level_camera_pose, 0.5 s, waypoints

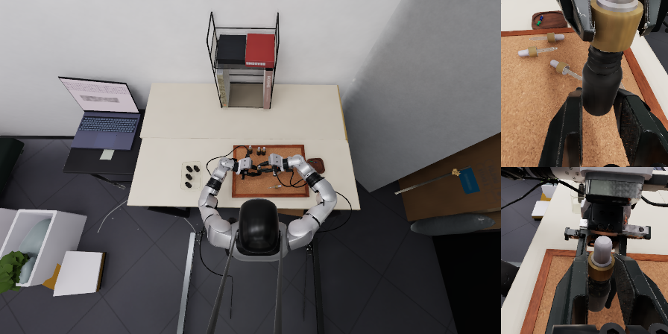R 34 878 330, -94 34 -3, -4 -3 100, 19. L 29 938 331, 92 37 -9, -9 -1 -100, 22. Camera 1045, -1 93 36, 100 1 0
R508719332406534497496497600019 L507734333592537491491499400022

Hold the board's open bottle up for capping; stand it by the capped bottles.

R509724333406535497496497600000 L507734333592538491491499400000
